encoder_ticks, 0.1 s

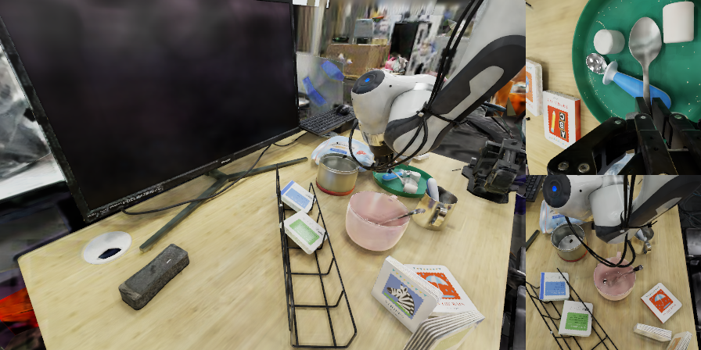R joints 15 35 -30 -116 -31 141 21, 539 -255 54, -16 -57 -81, 6 81 -59, 11. Camera 372 522 439, 57 -63 -53, -73 -68 3
2216,2446,1704,729,1695,3650,2289,11

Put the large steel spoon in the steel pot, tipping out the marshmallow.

2217,2441,1704,730,1695,3645,2287,0
